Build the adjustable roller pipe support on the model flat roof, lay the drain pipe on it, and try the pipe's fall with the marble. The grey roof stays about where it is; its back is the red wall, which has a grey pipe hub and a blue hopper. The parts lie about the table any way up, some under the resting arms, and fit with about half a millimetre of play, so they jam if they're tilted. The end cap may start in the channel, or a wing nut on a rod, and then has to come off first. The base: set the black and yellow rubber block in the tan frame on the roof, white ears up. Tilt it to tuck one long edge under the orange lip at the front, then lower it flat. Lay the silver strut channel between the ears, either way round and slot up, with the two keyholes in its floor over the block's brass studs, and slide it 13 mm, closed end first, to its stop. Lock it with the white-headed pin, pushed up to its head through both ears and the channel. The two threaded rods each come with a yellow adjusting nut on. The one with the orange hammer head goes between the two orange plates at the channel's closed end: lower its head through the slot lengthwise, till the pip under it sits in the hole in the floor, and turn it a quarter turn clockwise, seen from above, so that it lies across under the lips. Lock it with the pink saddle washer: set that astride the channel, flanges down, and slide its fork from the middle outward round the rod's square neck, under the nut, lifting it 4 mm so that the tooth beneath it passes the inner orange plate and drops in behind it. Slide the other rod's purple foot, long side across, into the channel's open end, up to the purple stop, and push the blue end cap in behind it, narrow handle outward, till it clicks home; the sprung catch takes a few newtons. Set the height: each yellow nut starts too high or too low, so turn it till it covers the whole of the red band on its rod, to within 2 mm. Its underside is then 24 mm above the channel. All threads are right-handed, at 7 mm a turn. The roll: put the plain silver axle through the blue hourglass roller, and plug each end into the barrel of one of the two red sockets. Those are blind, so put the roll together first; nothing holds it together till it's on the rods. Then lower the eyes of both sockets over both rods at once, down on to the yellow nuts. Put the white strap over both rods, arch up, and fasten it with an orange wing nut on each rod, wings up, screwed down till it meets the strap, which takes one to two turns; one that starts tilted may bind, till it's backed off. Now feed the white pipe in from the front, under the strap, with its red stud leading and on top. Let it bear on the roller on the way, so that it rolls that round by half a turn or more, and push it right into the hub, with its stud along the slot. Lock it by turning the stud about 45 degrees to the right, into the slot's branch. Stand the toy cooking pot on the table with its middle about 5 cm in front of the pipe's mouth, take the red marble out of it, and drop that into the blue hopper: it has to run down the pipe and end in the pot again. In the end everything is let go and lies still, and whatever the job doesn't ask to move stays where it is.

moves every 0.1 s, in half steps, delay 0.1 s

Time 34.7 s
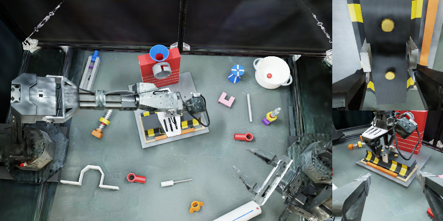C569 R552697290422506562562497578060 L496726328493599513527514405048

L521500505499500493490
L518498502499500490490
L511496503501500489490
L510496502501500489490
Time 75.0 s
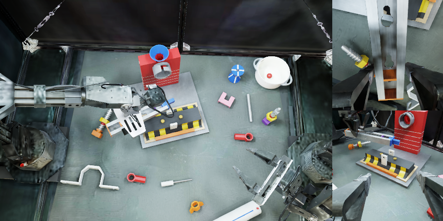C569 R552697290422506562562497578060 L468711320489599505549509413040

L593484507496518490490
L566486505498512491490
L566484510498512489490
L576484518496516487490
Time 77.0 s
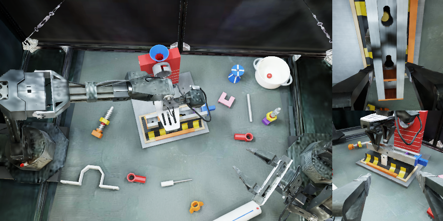C569 R552697290422506562562497578060 L496718326499600500527500404040

L504490502
L503492503
L504490504
L503492503
L503492503
L504490504
L503492503
L504490504
L504490504500496497490
L504492504499496496490
L504490504
L504492504
L504492504
L504492504
L501490504
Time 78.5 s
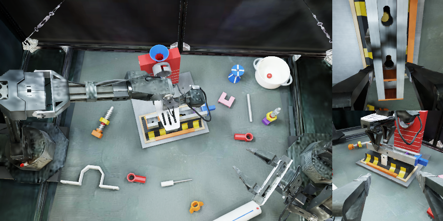C569 R552697290422506562562497578060 L496718326499600500527500404040

L501492504
L503492503
L501492504
L500492503
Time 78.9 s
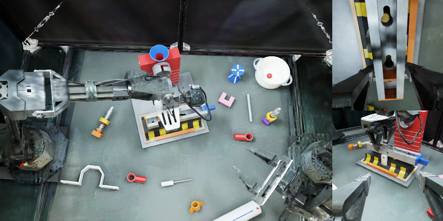C569 R552697290422506562562497578060 L496718327500600499528499404040

L501492501
L503492497
L503492497
L501494499
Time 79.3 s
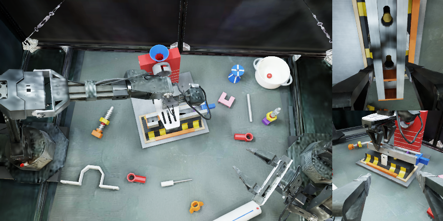C569 R552697290422506562562497578060 L496718327500600499528499404040

L502496496
L501496499
hold
hold
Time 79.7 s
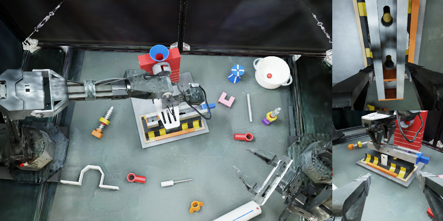C569 R552697290422506562562497578060 L496717327500600500528499404040

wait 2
L503504500
L503508500
L503510500
L501508501503500500490
L500510500
L499508499
L500510494
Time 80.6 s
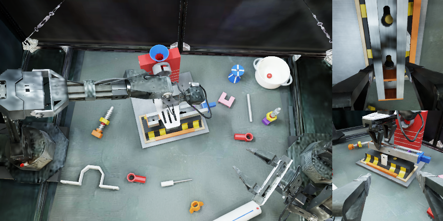C569 R552697290422506562562497578060 L497717328501600501529500404040

L499508496
L499508496
L497508497
L499508499
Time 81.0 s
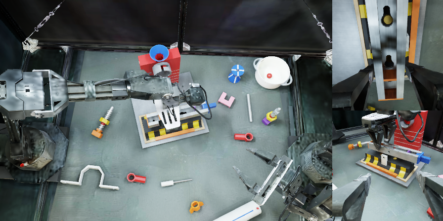C569 R552697290422506562562497578060 L497717327501600501528501404040

L499506501
L497504500
L499504499
L500504500
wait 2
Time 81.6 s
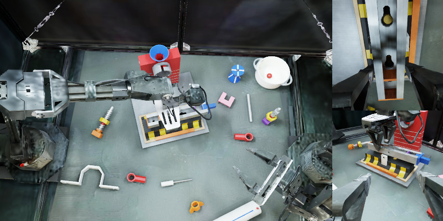C569 R552697290422506562562497578060 L497718327501600501528501404040

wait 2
L501496499
L504486502500498497490
L504486502
L501488501499500499490
